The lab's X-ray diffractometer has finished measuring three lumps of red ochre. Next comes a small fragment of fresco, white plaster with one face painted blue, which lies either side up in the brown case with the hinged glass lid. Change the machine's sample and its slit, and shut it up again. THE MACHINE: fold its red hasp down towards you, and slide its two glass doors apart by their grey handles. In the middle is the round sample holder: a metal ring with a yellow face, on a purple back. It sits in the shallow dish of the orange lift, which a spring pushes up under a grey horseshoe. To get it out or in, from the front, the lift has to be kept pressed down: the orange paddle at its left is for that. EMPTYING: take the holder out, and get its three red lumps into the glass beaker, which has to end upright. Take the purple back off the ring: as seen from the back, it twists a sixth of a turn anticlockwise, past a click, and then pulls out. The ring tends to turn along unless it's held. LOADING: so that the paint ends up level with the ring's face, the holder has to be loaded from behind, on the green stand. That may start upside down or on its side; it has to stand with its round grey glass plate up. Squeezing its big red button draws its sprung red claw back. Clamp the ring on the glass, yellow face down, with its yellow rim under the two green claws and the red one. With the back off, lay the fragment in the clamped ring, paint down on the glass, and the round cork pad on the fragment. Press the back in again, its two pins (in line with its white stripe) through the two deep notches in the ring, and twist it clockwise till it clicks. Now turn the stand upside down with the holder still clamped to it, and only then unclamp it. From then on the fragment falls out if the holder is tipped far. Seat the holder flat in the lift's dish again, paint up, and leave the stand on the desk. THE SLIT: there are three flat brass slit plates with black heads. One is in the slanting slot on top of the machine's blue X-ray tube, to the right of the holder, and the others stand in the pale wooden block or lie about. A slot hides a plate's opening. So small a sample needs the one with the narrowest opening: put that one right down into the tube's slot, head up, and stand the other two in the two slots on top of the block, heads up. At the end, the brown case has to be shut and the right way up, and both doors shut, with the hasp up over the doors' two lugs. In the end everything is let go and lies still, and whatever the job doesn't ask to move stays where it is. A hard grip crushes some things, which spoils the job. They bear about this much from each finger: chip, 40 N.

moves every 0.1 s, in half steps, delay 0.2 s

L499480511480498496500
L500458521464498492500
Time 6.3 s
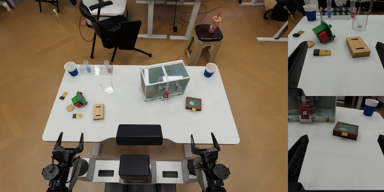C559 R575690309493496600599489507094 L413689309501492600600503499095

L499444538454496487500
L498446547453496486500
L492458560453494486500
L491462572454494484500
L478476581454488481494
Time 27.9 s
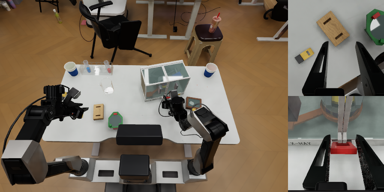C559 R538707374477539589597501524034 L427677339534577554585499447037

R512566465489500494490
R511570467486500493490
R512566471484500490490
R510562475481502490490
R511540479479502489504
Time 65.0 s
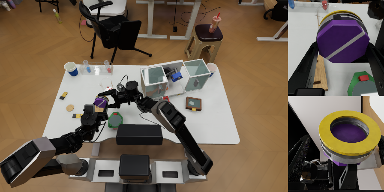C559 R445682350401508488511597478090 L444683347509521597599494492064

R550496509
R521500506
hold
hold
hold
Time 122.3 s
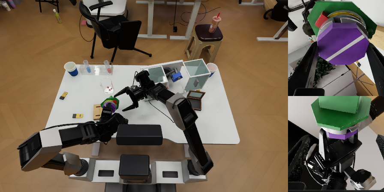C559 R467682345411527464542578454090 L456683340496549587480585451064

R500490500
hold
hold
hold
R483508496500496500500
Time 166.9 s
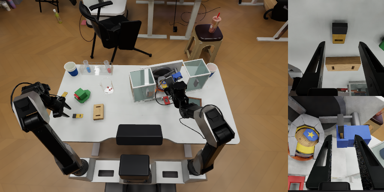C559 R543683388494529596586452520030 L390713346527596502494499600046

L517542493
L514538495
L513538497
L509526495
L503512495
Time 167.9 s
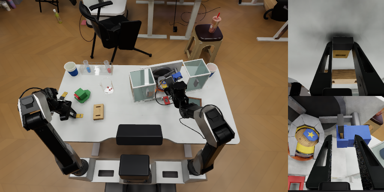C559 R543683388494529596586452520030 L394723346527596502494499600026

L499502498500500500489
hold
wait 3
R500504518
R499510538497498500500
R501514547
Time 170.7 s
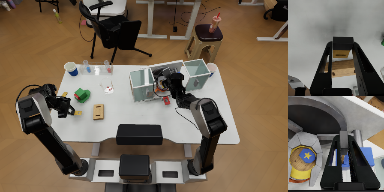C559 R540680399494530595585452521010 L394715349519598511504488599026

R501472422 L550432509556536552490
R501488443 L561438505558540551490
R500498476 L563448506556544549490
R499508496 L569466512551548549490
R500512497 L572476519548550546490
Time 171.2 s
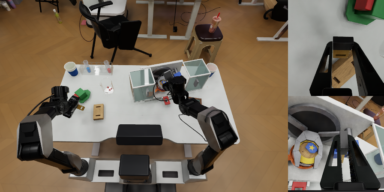C559 R539671388493527596586453519010 L403703354487583553547458578026

R500510497 L578488522544550547490
R499510496 L579492521542550548490
R499506498 L581494514539550551490
L579496508538548552490
L551498500522528528490
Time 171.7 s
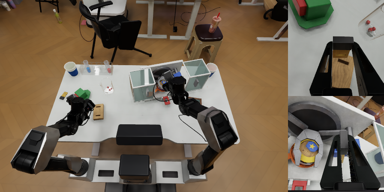C559 R539672388493528596586453520010 L420698360488549586589468531026

L520502498507510508490
L503494500
L501488502
L501488502
L501488502
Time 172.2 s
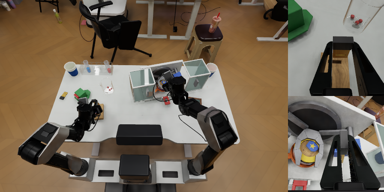C559 R539672388493528596586453520010 L429699360496537593598483511026

L500490503
L498494501
hold
hold
hold
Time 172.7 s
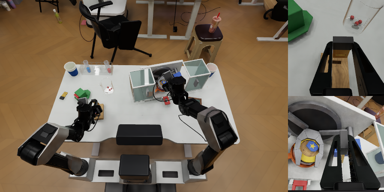C559 R539672388493528596586453520010 L429699360496536593598483511026

hold
L498512501502498499490
L497526500
L497536497
L496532495
L499522498
L499520498
L499514498
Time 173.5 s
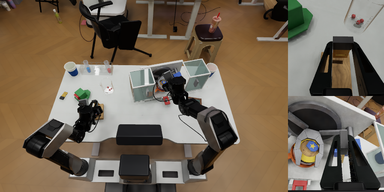C559 R539672388493528596586453520010 L428702360495534594598482511026

L499510498
L499504498
hold
L500504497
L502504499
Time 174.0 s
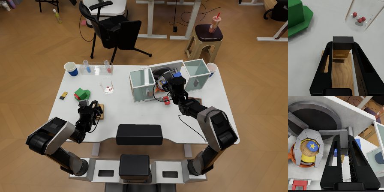C559 R539672388493528596586453520010 L428704360495535594598482512026

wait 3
L500504497
L500506497
L500510497
L499512498
L499516498
L499518498
L499514498
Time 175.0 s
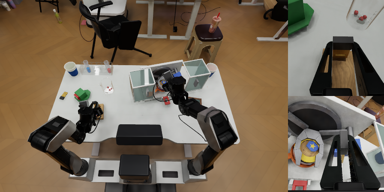C559 R539672388493528596586453520010 L428706360495535594598482512026

L499506498
hold
hold
hold
L503500503498498504490
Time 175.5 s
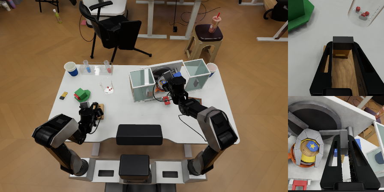C559 R539672388493528596586453520010 L428708360495536593598482512026

L504502505498498510490
L507504505499498511490
L508504503501500513490
L510508502499500514490
L508506503498500513490
L508510503498500513490
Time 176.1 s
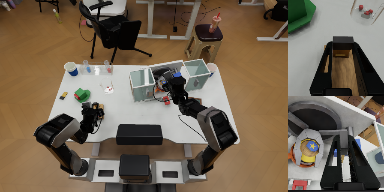C559 R539672388493528596586453520010 L428709360490536593599490514026

L508510503499500511490
L507510502498502507490
L504502502
hold
hold
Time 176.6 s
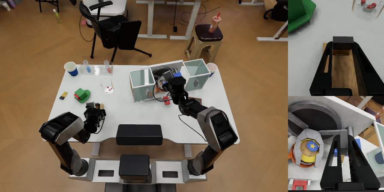C559 R539672388493528596586453520010 L429711360487537592599499514026

R464462502508492488492 L501498502502500499518
R427424505517486477492 L501498502502500499518
R392408483518468487492 L501500502500500500514
R382418457510456499492
R379436438502450506492 L505488469
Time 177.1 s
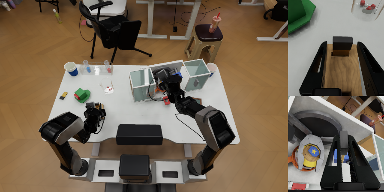C559 R531666387490525596579443523010 L429711360487536592599499514041

R378444434501446510492 L508476437
R374462432495444512492 L502450453509490489500
R375476434493444514492 L491434487518480481500
R371490438489446515492 L472410532532466469500
R369506442485446516492 L458396558538458461500
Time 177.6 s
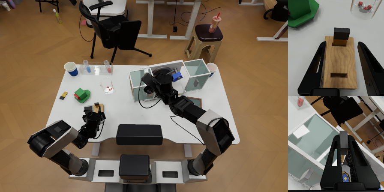C559 R501654373447523582564448556010 L430704353484533593598494519043

R367522446481446514492 L440392566540454457500
R370532452481448514492 L431392561540454457500
R374548459479452513492 L417396554540456454500
R376562462477454513492 L410398549540458454500
R385576466475456511492 L395414544536460453500
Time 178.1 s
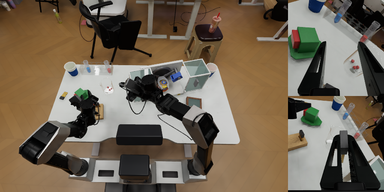C559 R469657358413523544535466587010 L417681365459514590577453543043

R390586469477460510492 L387426544530464450500
R402600474478462509492 L378472543515468441500
R410610473477464507492 L375506543504474435500
R424622477477468504492 L392562531486480432500
R432628474479468503492 L408592520478484429500
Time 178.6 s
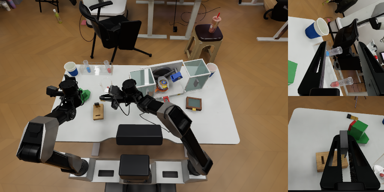C559 R443677350402519505503488599010 L392666376441520578529415544043

R461582486489482502492 L436608506471484427500
R485530498 L451608495469482429500
R498484501 L468598491472480429500
R500472500502500506492 L474594488472476429500
R500486500 L479580492473472430500
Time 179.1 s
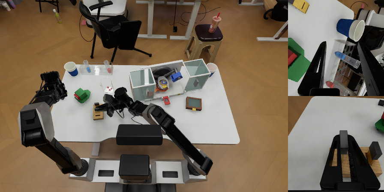C559 R432699346403519486486501599010 L377689379461568562469427560043

R498494501 L480572496473468430500
R498496501 L474560510478460432500
L467554521479456436500
L451544538485452449500
L437538550488450460500
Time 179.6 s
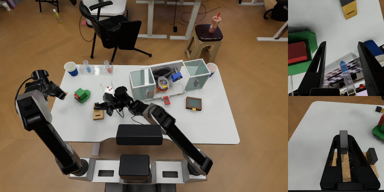C559 R432696346402517486486500599010 L374707379499592539419476554043

L457522535494472478500
L481512514498492494500
hold
L501494502
hold
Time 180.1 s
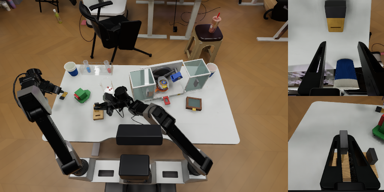C559 R432696346402517486486500599010 L364714385511594534405500531043

hold
hold
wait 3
R498516494
R492532488
R492536485
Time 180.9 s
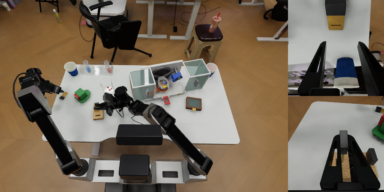C559 R432696346402516486486500599010 L365713385511593534405500531043

R495542488
R499534496
R499526498
R500516497
R500508497
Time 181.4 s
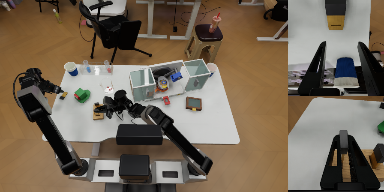C559 R430702344402516486485500599010 L365713385511593534405500531043

R500504497
hold
hold
R500508500
R501514502
R501520502
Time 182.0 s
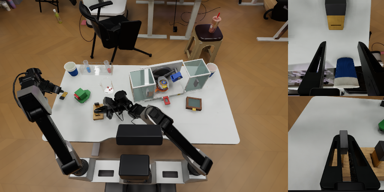C559 R430704344402516486485500599010 L365713385511593534405500531043

R503526500
R503520500
R501510502
R501504502
R501504502
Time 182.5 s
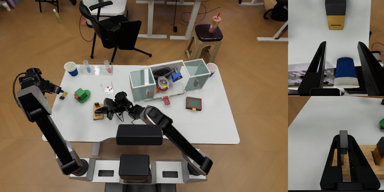C559 R430706344402515486485499599010 L365713385511593534405500531043

R501504502
R501504502
R501504502
R501504502
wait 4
R500498500
R500494500
R501488502
R501486502
R500486500
R500488500
R500490500
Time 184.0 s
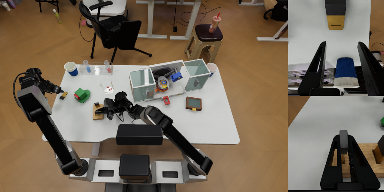C559 R431706344402517486485500599010 L365713385511593534405500531043

R498490501
R498490501
R500492500
R500492500
R500494500
hold
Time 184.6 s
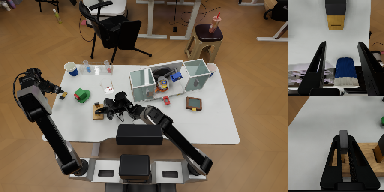C559 R431707344402517486486501599010 L365713385511593534405500531043

hold
hold
R495500504
R494500508
R495508507
R498518504
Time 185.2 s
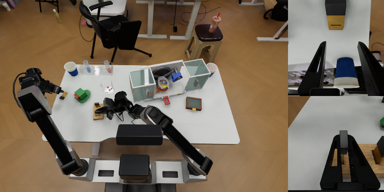C559 R430705344402517486486500599010 L365713385511593534405500531043

R500522500
R500516500
R500510500
R500510500
R501510502
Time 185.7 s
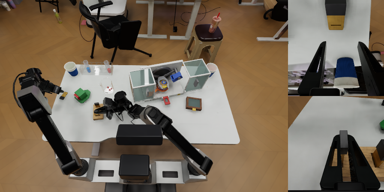C559 R430705344402515485485499599010 L365713385511593534405500531043

R500510503
R500508500
R500506500
R501504502
R501504502
hold
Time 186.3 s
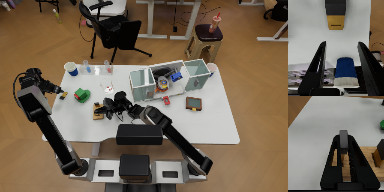C559 R430706344402515485485499599010 L365713385511593534405500531043

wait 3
R503502500
R506502500498502501492
R508500501
R508500501
R507500502
R504500502
hold
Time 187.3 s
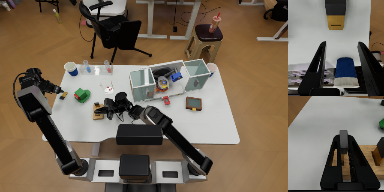C559 R430706344402514486486499599010 L365713385511593534405500531043

hold
hold
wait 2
R500496500
R500490500
R500492500
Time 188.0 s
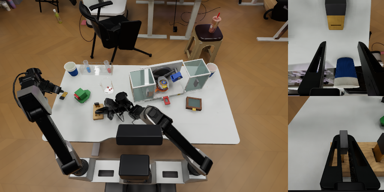C559 R431707345402515486486500599010 L365713385511593534405500531043

R500494500
R500494500
R500494500
R500496500
hold
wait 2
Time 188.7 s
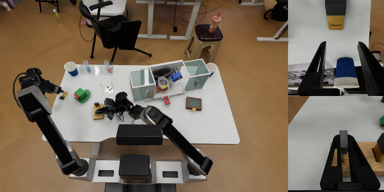C559 R431707345402515486486500599010 L365713385511593534405500531043

R498502501502500496492
R496504501502500490492
R494506500501500486492
R492502499502500487492
R490502498502500487492
R490504498502500487492
R490506498504500489492
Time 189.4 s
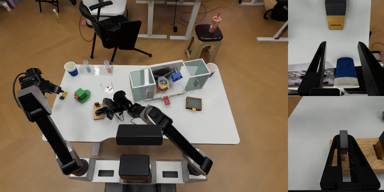C559 R431709345404524485485502599010 L365713385511593534405500531043

R492510499502500490492
R493510498502502493492
R496506498
R497502500
R499504498
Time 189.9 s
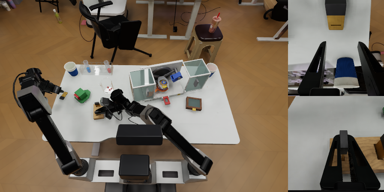C559 R430710345406531487487502599010 L365713385511593534405500531043

R497502497
R497502497
hold
hold
hold
R498500501500500500518 L508520501500498500500
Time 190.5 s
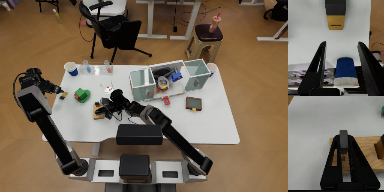C559 R430710345406532487487501599010 L365713385511593534405500531043

R500500500500500500518 L517540501500494500500
R500500500500498500514 L520546501
L515540502
R523494501 L507534508
R546486504 L504534507
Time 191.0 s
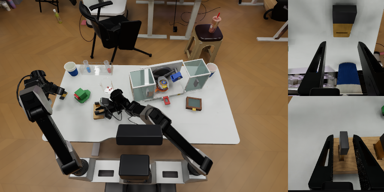C559 R429710346406532488487500599026 L367718386511593535404500530043

R562478504 L503526503
R567472516 L503514500
R543482510 L500504500500498500471
R518496503 L500502500501498502471
L499500498500500500482
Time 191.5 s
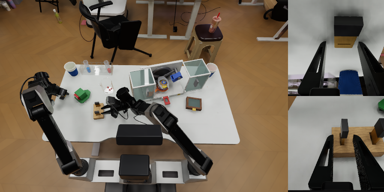C559 R439706346406532487486500599026 L368724387511593534404501529038

R502504499 L500500497500500500489
L500500500500500500489
L500500500500500500489
hold
hold
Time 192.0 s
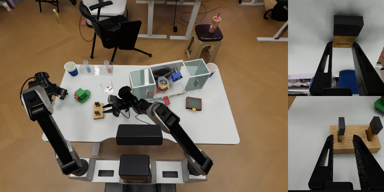C559 R441705347406531488487500599026 L368724387511593534404500529026

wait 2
R502484506489520494500 L500472500
R506470510478538487500 L500444500
R517462507478544484500 L508434506506518516490
R521460500481542482500 L518440508509534529490
R533470501482544479500 L540452503509550540490
R542474503484546482500 L548458497508560549490
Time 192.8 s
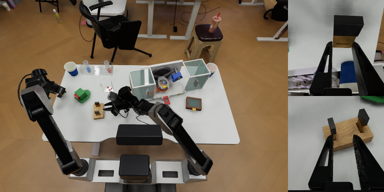C559 R443702350409540506513514598026 L368716387507594535407494536026

R534456508497534503500 L555456489508564552490
R525438513510524520500 L558450484508564552490
R510436515520506535500 L558444478508562552490
R501442507527490540500 L560440474509562553490
R502448499530482540500 L562440467509562553490
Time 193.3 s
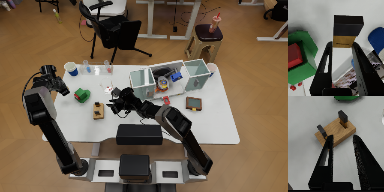C559 R450691353413539531540519590026 L379705385487590542450458575026

R511456498532480536500 L563442463509560553490
R510476499518488521500 L564446457509560553490
R507498505505500506500 L564448455508560554490
R503504503 L563454450509558556490
L564460449509558556490
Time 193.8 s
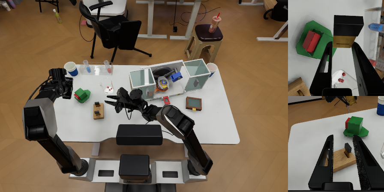C559 R450679352403507523524508597026 L393691378474576559520445581026

L564472449506558556490
L564478452506558556490
L564488455505558557490
L565496456505558557490
L568506462503556558490
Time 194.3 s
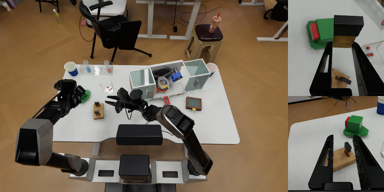C559 R450680352403507523524508597026 L408683367475559577580469551026

L569514466503556558490
L573524471502558557490
L574530472500558558490
L577538472500556558490
L581544474500556558490
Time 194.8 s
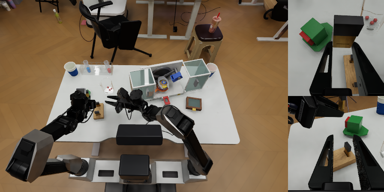C559 R450680352403507523524508597026 L424686359489547588598519502026

L552532484501534534490
L520516493498512510490
hold
hold
hold
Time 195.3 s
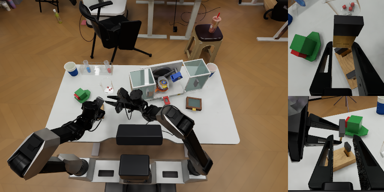C559 R450680352403507523524508597026 L437692355502545589584548474026

R481506503497500500500
R464514508496502501500
R457516511
R458512507
R460502506
R463498506
